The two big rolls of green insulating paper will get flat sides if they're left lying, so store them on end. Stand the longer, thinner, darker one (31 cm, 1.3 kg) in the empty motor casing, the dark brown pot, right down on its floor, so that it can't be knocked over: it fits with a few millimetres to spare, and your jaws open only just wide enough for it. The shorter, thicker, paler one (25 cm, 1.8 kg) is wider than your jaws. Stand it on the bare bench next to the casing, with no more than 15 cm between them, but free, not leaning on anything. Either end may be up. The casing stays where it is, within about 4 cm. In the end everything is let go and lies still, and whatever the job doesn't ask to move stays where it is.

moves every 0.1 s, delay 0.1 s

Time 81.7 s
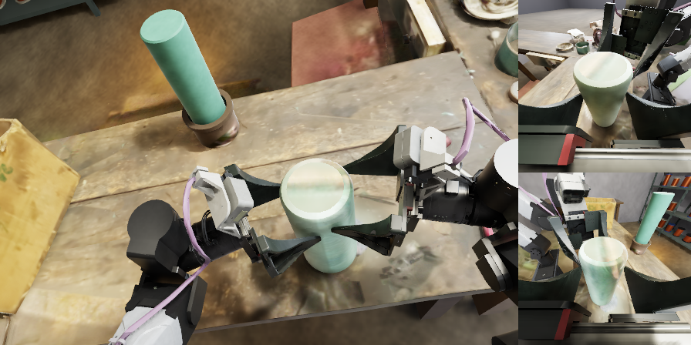C557 R501612310402498521521496598087 L491618310593502537537499407087

R489481494504490501500 L506461492509508498500
R486484497505489501500 L505465494508507498500
R484485499505489501500 L503466496509508498500
R482487500505489501500 L501468497509508498500
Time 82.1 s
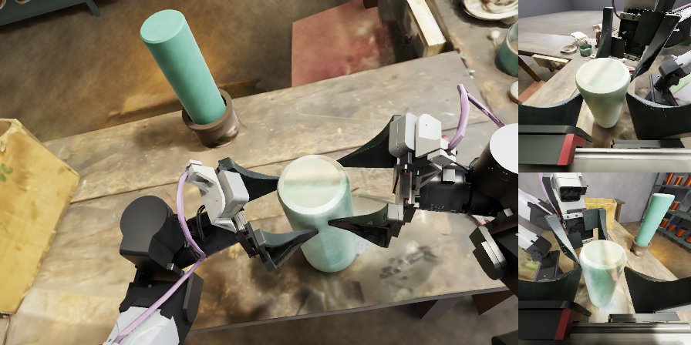C557 R500610312402498518518495598087 L490616312591502540540499409087

R482488501504489501500 L501470499508508498500
R482490501504489501500 L502472500508509499500
R482491500503489501500 L503474499508509499500
R483493499503489501500 L503475498508509500500
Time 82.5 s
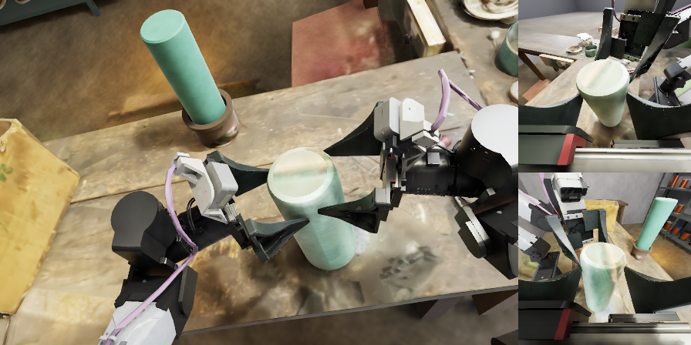C557 R496609316401498514514495599087 L486615315590501544544498410087

R485494496503490501500 L505475496509509500500
R487495494503490500500 L507475494509509500500
R489498492503491500500 L509478493509509500500
R490500492503492500500 L509481492510509500500
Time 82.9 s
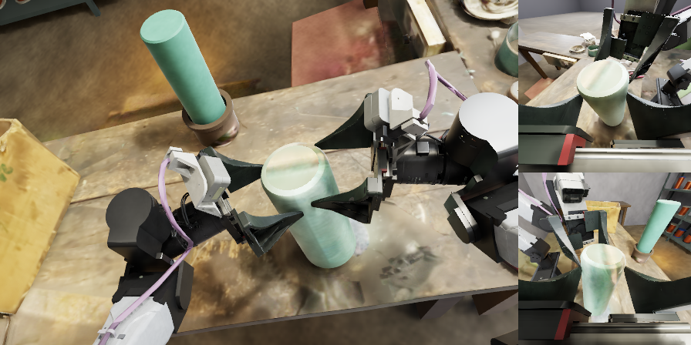C557 R494609318401497511511495599087 L485614317589501546546498411087

R491505492503493500500 L510485492510509501500
R492509492503493500500 L510490492509509501500
R492514491502493500500 L510494491509510501500
R492519490501494499500 L510499490508510501500
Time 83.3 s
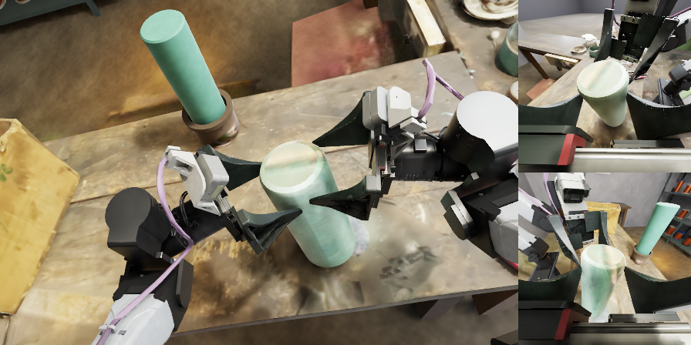C557 R494608320401495510510492599087 L484614318588499547547499412087

R493524488499494498500 L511505489506510502500
R494529486497494497500 L511510488505510502500
R494534486495494497500 L511514487503510503500
R494538486493494496500 L510519486501509503500
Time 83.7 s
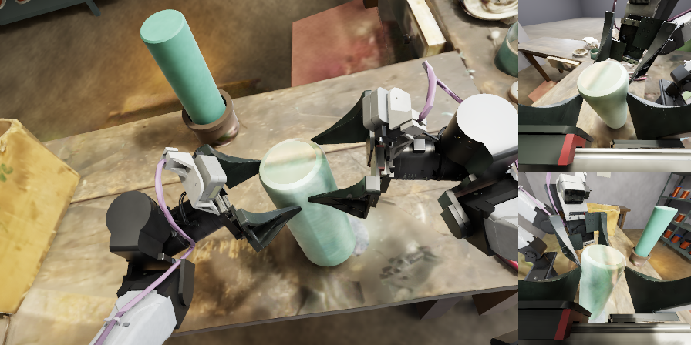C557 R494609320401494510510489599087 L484614319588497547547500411087

R495542485490495495500 L510523486499509503500
R496546485488495494500 L510528485497509504500
R497549486487496494500 L509530486496508504500
R498551487486497494500 L507531486495507504500
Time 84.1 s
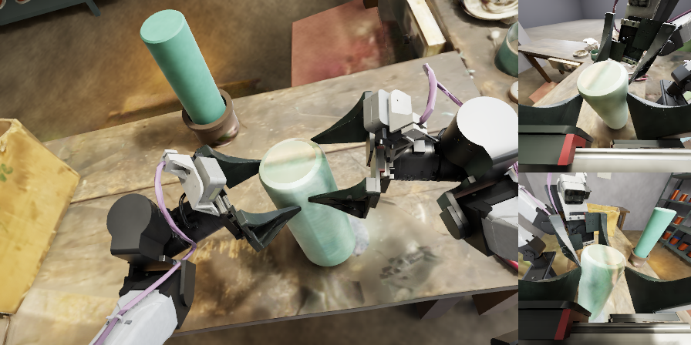C557 R493609320401493509510488599087 L484614319588496547547501412087

R501550490486499494500 L505532488495505504500
R503550493486501494500 L503532491495503504500
R502549493486501494500 L503532490494504504500
R504549494486502494500 L501532491494502504500
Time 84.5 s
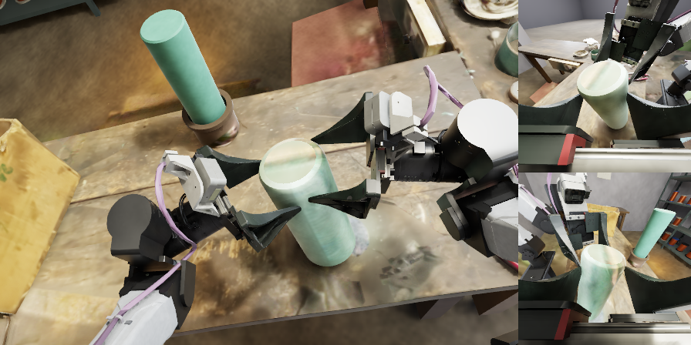C557 R494609320401493510511487599087 L484614319588496547547501412087

R507548496486503494500 L499530492495501504500
R508547497486503494500 L497529493495501504500
R510546495486502494500 L495529492494501504500
R511544494487502494500 L494528491494501503500
R510534495491502496500 L496527489494503503500
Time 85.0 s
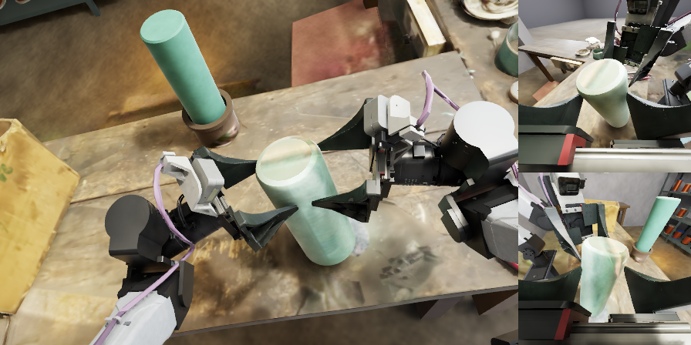C557 R495618320401499513513499599087 L482615320587497549549502413087

R506516496497501498500 L499526488494504503500
R504514495497500498500 L503525486494505502500
R503514494497500499500 L506523485495506502500
R503513495 L507522485494507501500
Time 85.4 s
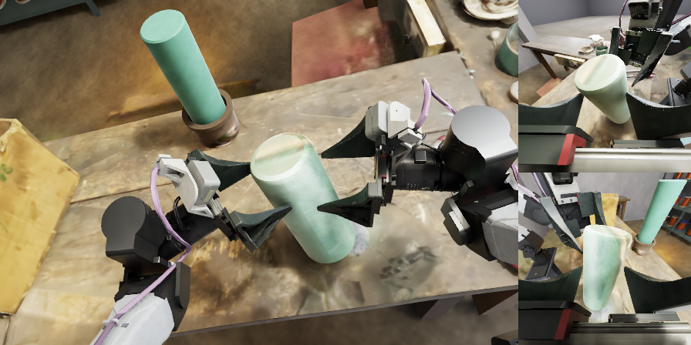C557 R496619321401500513513498599087 L479619320585499553553502415087

R503513495497500499500 L508514486495508500500
R503511496497500499500 L509512486494509500500
R502507497 L509508486496508499500
R501505498 L508503487498508499500
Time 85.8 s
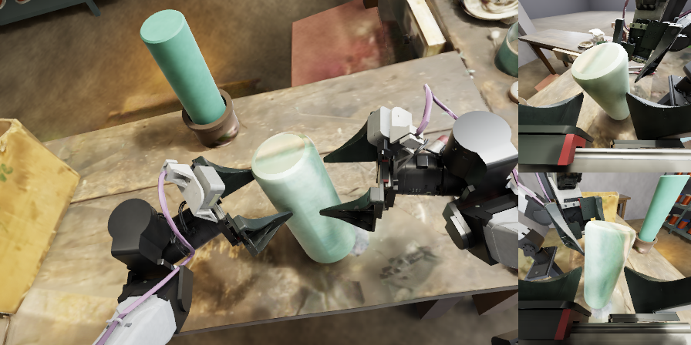C557 R497621320401500514514500599087 L479622320585502553553499415087

R500502499 L508501489498507499500
L506500491498506499500
L504499494498504499500
L503499497
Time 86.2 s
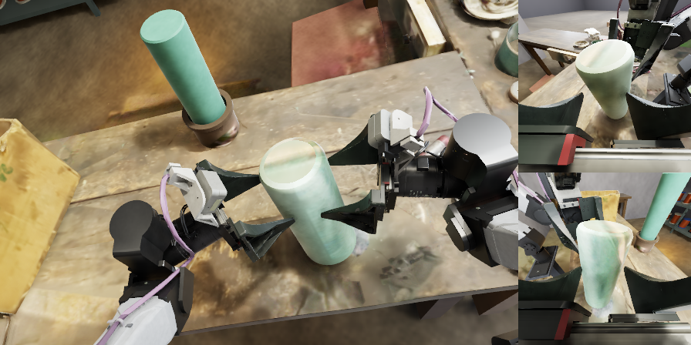C557 R497622319401501512512500599087 L480622317587502549549499413087

R500500503 L502499499
R500500504
R500500504
R500500504
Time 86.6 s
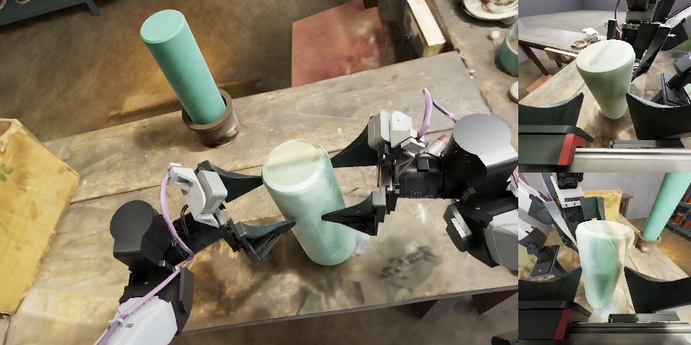C557 R497622318401501511511501599087 L481623317588502548548497412087

R500500503
R500500503
R500500503
R500500503
R500500503
R500500503
R502500501 L502498499
R504500499 L504498497
R508500496 L506498495
R511500493 L507497494
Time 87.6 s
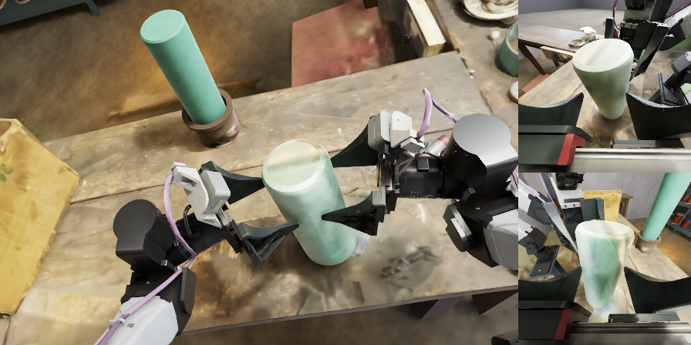C557 R497622318401501512512501599087 L483623316589502545545496411087

R513499490 L508497493502498500500
R513498488 L508500492501497500500
R512497487 L506503493500496500500
R510496486501496500500 L505504494500495500500
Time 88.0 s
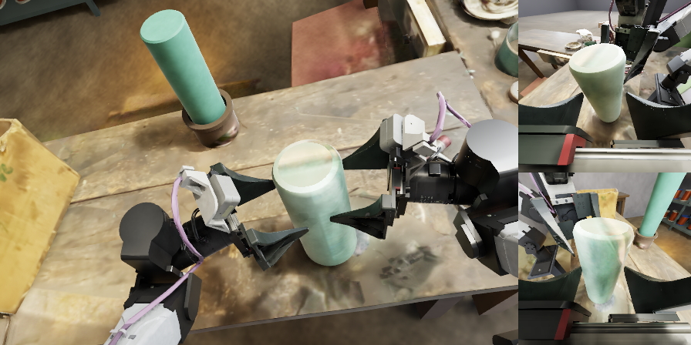C557 R501623318401501516516502599087 L486621313590502543543498410087

R510501485502496499500 L495502494500494500500
R510505484502497499500 L486500494500493500500
R512516484503497497500 L475495491501491500500
R514527486502499495500 L466493488500490500500
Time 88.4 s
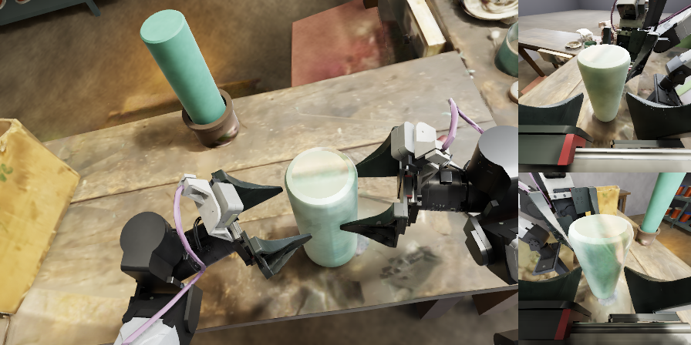C557 R505626314401503514514504599087 L484621310588502548548497413087

R511535491503500494500 L465488498499486502500
R505536490505497494500 L469485510498484503500
R501524491504495496500 L479483514502488503500
R500527491502495496500 L474475519505485505500
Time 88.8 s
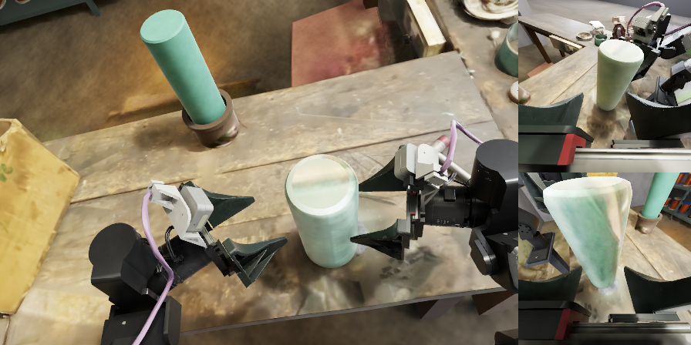C557 R508637314402510519519503598087 L476620309581507558558489419087

R499530490502494496500 L468475520502481507500
R498539489500494495500 L461472520502477509500
R498538489501494495500 L459469518503476510500
R496536490502494496500 L457471512502476511500
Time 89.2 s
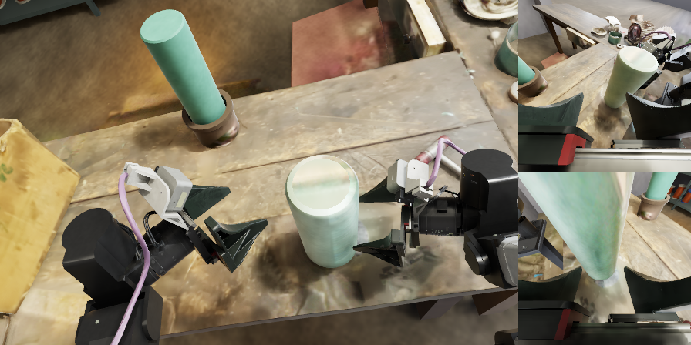C557 R509651314404519520521503598087 L467614313568516571573486433087

R493534489502494497500 L457472508501476512500
R492528488500493499500 L457474501500477513500
R493521486498493500500 L459475497500478514500
R493509487499493501500 L468480498503484512500
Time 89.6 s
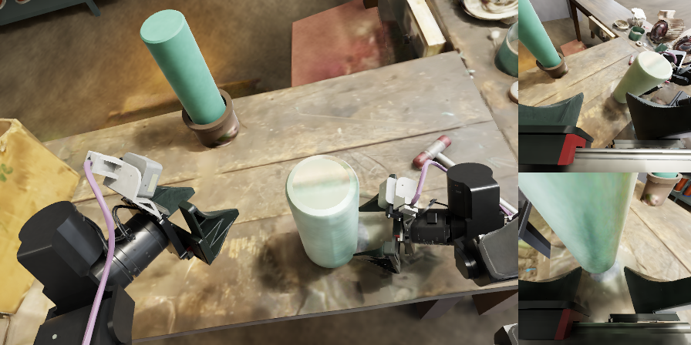C557 R509662315405524521521500598087 L456609312550529582587486452087

R493501487500493503500 L472482496503486511500
R493496487500493503500 L476487493500487510500
R493497485498493503500 L477486492500488509500
R493496485498493504500 L479485494502489509500
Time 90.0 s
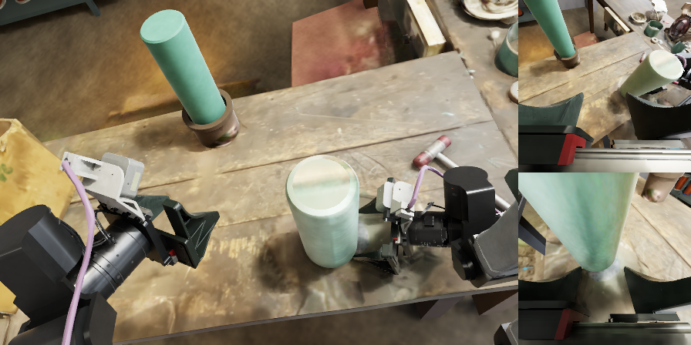C557 R509664315405524521521498598087 L451607310540535585592489461087

R493494486498493504500 L482487495503491508500
R494495487498494504500 L485489495502493508500
R495495489498495503500 L486489494502493507500
R497496493499496503500 L486489494502493507500
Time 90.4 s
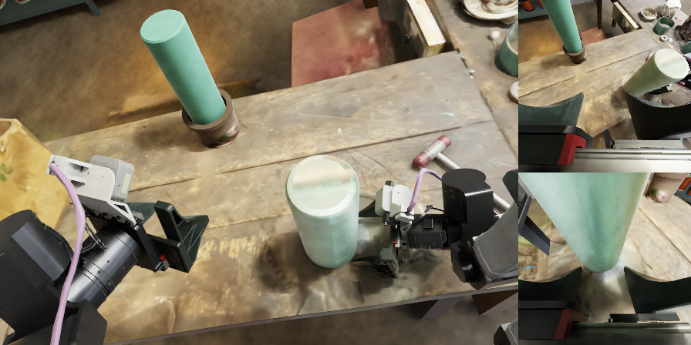C557 R508663313404523517518499598087 L447605307532538587595493468087

R498496497499498502500 L486489494502493507500
R499497499 L487490495502494506500
L489490497503495506500
L492491499503497505500
